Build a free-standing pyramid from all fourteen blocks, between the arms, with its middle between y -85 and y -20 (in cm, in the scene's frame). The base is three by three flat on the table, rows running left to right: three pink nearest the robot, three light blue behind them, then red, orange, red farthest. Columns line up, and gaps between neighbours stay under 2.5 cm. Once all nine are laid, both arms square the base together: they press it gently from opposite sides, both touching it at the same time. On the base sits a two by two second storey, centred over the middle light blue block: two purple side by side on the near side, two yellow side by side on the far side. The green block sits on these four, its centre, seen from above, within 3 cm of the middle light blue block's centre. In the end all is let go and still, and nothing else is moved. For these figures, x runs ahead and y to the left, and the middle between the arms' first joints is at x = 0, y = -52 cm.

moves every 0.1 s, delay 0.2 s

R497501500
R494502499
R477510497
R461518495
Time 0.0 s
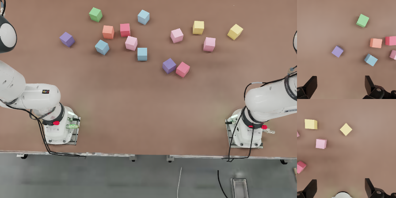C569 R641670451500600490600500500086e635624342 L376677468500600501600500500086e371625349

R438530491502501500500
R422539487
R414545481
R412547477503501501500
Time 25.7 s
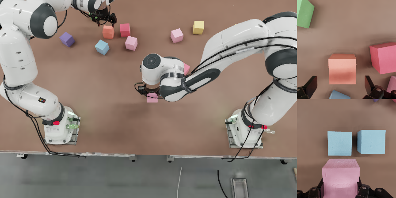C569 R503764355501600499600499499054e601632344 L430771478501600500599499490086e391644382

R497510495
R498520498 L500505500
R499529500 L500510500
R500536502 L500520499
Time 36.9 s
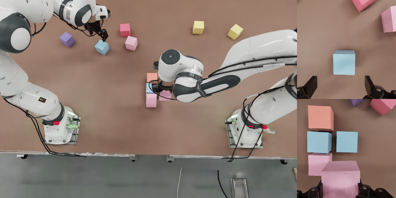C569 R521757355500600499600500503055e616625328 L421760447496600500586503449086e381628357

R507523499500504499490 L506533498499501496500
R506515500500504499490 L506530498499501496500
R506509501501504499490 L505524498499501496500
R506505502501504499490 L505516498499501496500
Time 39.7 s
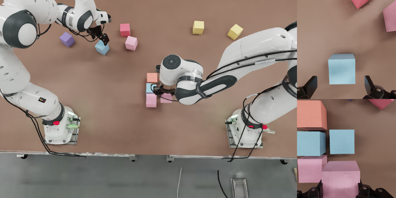C569 R523764355501600499600499499055e613626332 L422770447500600500584500446086e383631363

R499504501 L499505500499499500500
R498508502 L498510501500497500500
R497519501 L498520501
R497530500 L499529501
R496539499 L500532500
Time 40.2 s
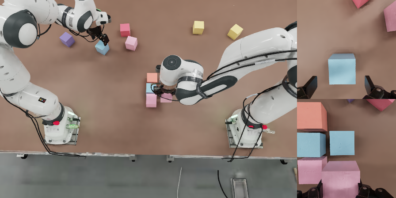C569 R523765355500600501600500499055e613626333 L422772447500600500585500447086e384631364

R495546499496500500490 L501532501
R494544499496500500490 L501524501
R494541499496501499490 L501517502
R494533497496501499490 L502508503499499500460
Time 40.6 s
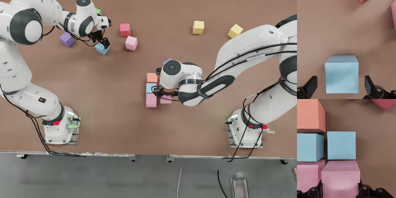C569 R523773356499600503600501500055e609628339 L421780447501600500585500447086e386634368

R492525497 L502502503500499500460
R491516497 L502499504500499500460
R492510498 L502498504500499500471
R493506499500500499514 L501490501500499500486
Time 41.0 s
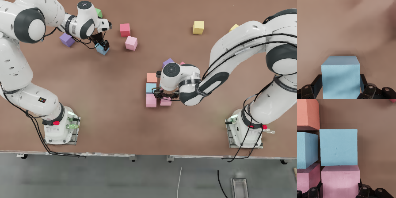C569 R523782356500600500600500499055e604631347 L421784447500600500585500447062e387635371

R494505499500500499514 L500481499500499500487
R494504499500500499514 L502454496500498500487
R495503499499500499506 L504427493
R498495499 L516411479499495501490
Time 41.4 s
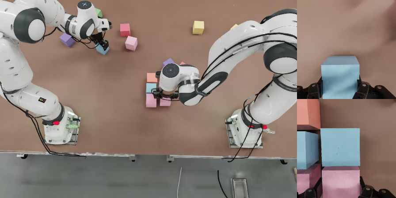C569 R523783356499600501600501499066e603632348 L421783447501600500585500447054e386634369

R501487498 L528404466500492501490
R502460499 L543427447500488501490
R503434500 L552454433500486501490
R509427512501502498500 L554480424499484501490
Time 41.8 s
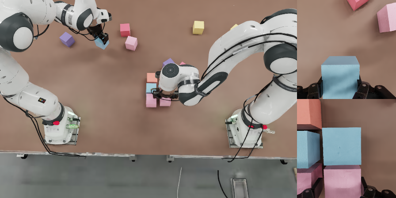C569 R522782356499600500600501499068e603632347 L425765445501600500586499450054e382629359

R515431522503504499500 L553494421499483501490
R527454540502511499513 L551498423499483501490
R537476554500517499513 L551496426500483501490
R546493568498522499512 L552493428501483501490
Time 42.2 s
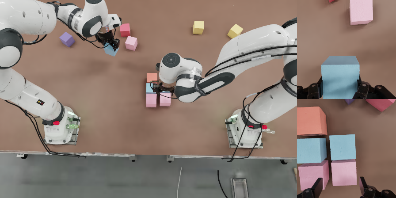C569 R522764359499600501600501493069e612626335 L445755422501600499593499463054e381625344

R550500576497525500500 L552492429502483501490
R550501578496527500500 L552491430502483501490
R548499577497528501500 L552492430502482501490
R543498569497526502500 L549492436502483500490
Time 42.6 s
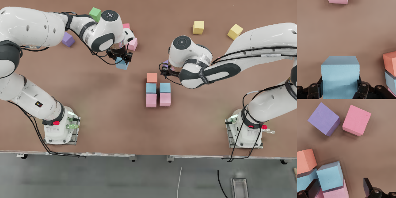C569 R534760377501600503597500474081e618624330 L460756402500600498597499476054e382624339

R538499563497525502500 L548491441502484500490
R526502545497520501500 L538494459501488500490
R514505532497515501500 L529498473501490500490
R502514516497508501500 L518508489500494501490
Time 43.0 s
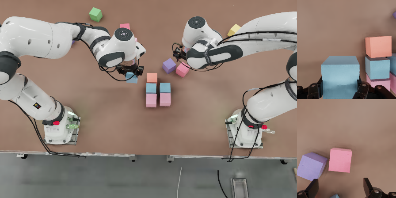C569 R552760403501600502584500447081e620624335 L476755377501600499600499492054e385625335

R495522507497504501500 L511517499500495501490
R492528503 L508523504501497501490
R493532502 L507527505
R494528502 L505523506502499502490
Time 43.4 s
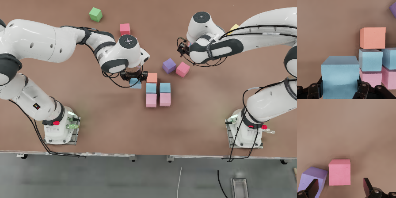C569 R556761408501600502579501439081e620625337 L480756371501600499600499497054e386625335

R496523502 L503517506502499502490
R497515503 L502509507503499502490
R497509503 L502502509503499501490
R497505503 L502498509504499501490
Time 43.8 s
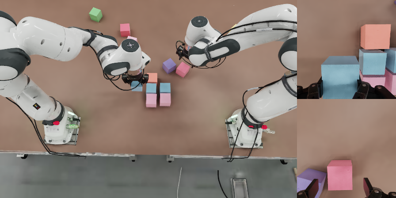C569 R555769408500600501579500438081e618626344 L481764370501600497600499498054e391626341

R497504503 L502497509504499501490
R497504503 L502497509504499501490
R497504503 L501497509504499501490
R497504503 L501497509504499501490
R496504502 L501497509504499501490
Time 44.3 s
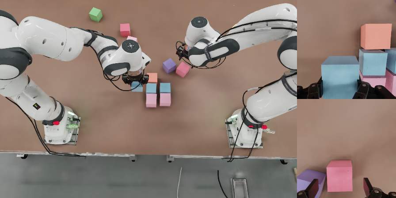C569 R555770408500600501579500438081e618626345 L482765370501600497600499498054e392627341

R496503501 L501498509504499501490
R497502499 L501498509504499502490
R498500499 L501498508503499501490
R499499498 L501498507
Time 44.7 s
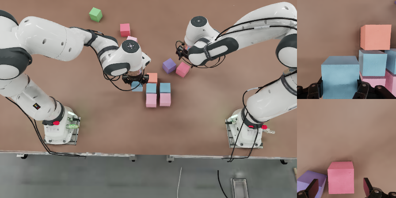C569 R554771409500600500578500438081e618627347 L482765371501600498600499499054e392627341

R499498498 L501498507
R499498498 L501498506
R499498498 L501498506
R499499498 L502498505
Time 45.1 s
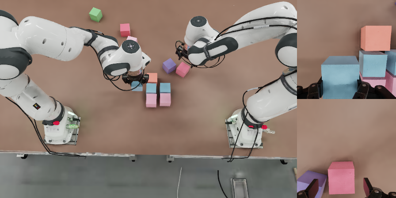C569 R554771409500600499578500438081e618627347 L482765371501600498600499499054e392627341

R499499498 L502498504
R499499498 L502498504
L502498504
L502498504
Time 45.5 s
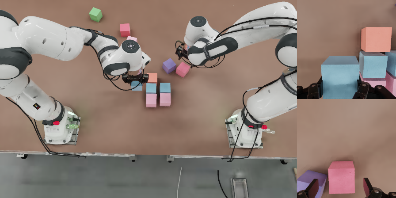C569 R554771409500600500579500438081e617627347 L481765372501600499600499499054e392627341

L502498503
L502498501
hold
hold
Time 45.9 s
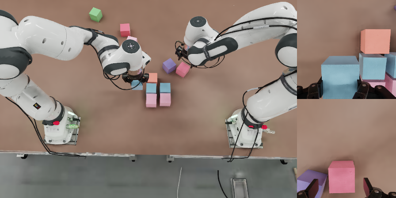C569 R554771409500600500579500438081e617627347 L482764373501600500600499499054e391627341

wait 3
R501504500 L500506497499501501490
R502509500 L501510494
R501519500 L502521495
R501529499 L503530496
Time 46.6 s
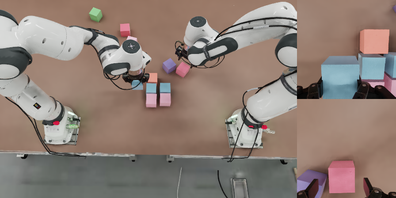C569 R554771409500600500579500438081e617627348 L482764372501600500600499499054e392627342

R499534499 L505538498
R498536498 L505542499
R498530498 L505541500
R498522499 L504537501
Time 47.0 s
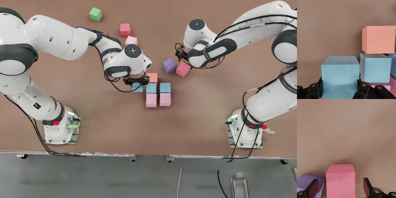C569 R555776409501600500579499438081e616629352 L482771371499600501600501498054e395629346

R497513500500499501460 L505528501
R496507501501499501460 L505521500
R496503501501499501460 L505512499
R496501500501500501476 L505506499
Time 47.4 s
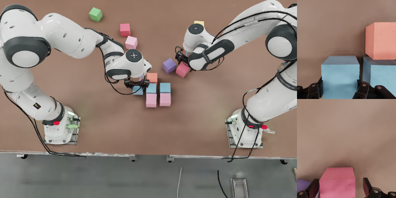C569 R555783408501600499579499438072e614631357 L482781372499600499600501499054e401632353

R499493498500500501487 L504502499501501499515
R501485496500500501487 L503500499501501499515
R502457496500500501487 L502500499501501499515
R502430495 L502500499501500499508
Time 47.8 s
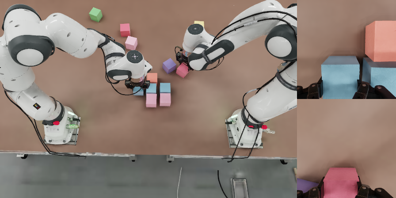C569 R555783409501600500579499439053e614631357 L483783372499600499600501499054e403634355

R499413495500497501490 L499491499
R498407494501494501490 L497483498
R486431486502485501490 L496456498
R473459479501477501490 L495430498
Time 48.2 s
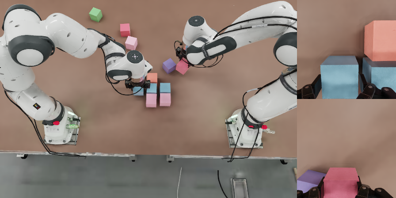C569 R553768409501600499578498438053e617627347 L483783372500600499600500498068e402633354

R455485470499468501490 L491423510
R442500464497462501490 L487428522
R438504465496460501490 L480451545502500499517
R439506469496461500490 L477475562500499499517
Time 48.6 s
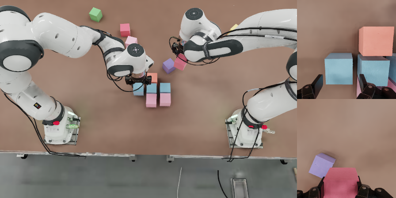C569 R544753404501600503590500456053e620624335 L484769373499600499600501499069e397629348

R452509479497469500490 L475492579497498499517
R465511487497477500490 L475500589496498499505
R480518495497485500490 L476503594496499499500
R490523499497490500490 L480505595496499499500
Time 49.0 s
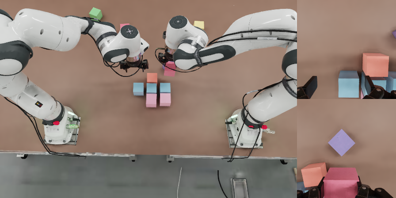C569 R528753394500600502599500488053e615626339 L478759393500600503600500501086e390627345

R494527501498494500490 L482506595497500500500
R494529501498495501490 L482506596
R494525501499497501490 L483506596498501500500
R495520501 L483505597498500500500
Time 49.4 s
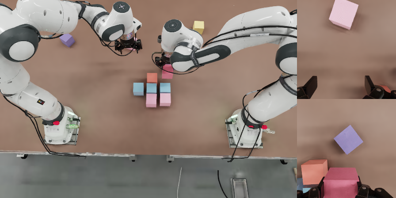C569 R526758393501600501600499497053e612628344 L470759423500600502600500505086e391630357

R495513501 L483505598
R495507501 L483505599498500500500
R495503501 L485505594
R495502501 L487505589
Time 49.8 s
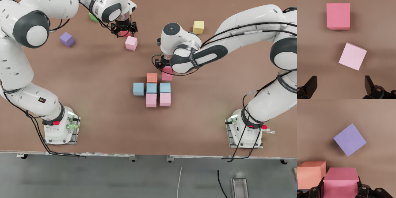C569 R525764394502600500600498498053e611629348 L463759452500600501600500507086e392637371

R495502501 L493508568
R496502500 L498511549499502500500
R497502500 L503517527
R498502500 L506522512
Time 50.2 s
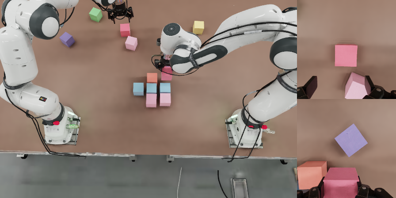C569 R525764394501600500600499499053e610629349 L457760477500600500600500509086e394647384

L506525503499503500500
L505526501500504500500
L505521502501504500500
L505516502501503500500
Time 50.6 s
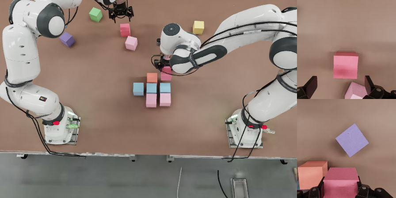C569 R524764394501600500600499499053e610630349 L457766481500600499599500510086e395653389

L505510502501503500500
L505505503502503500500
L505502503502503500500
L505501503502503500500
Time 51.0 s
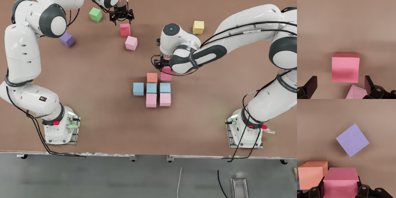C569 R524764394500600500600500499053e610630349 L457770481500600498600500510086e396655391

L504501502502503500500
L504501502502503500500
L504501502502503500500
L504501502501503500500
L504502501501503500500
L504502501
L504502501
L503501501
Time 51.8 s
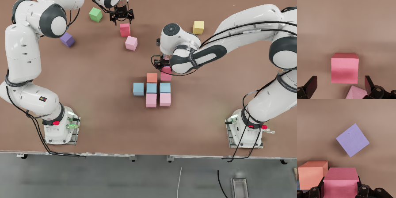C569 R524764394500600500600500499053e610630349 L457770482500600499600500509086e396655391

L503501502
L503501502
L503502502
L503502501
L503502501
L503502501
L503502501
R500504501500499500490 L503507501
R499508502500498500490 L503512500
R498519501 L503521500
R498528500 L502529500
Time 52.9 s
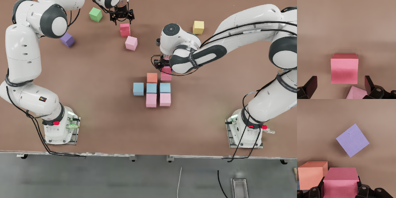C569 R524765394500600500600500499053e610630350 L458771482499600499600501508086e397656391

R497536498 L502532500
R497540496 L501531500
R497537496 L501523500
R497533496 L501515501
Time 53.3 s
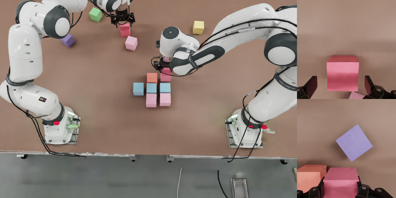C569 R524771395500600501600500500053e608632354 L458778482500600499600500508086e398658393

R497524497 L500507501501501500460
R497517498 L500502502501501500460
R497509499 L500499501501501500460
R497504499 L500499501501501500470
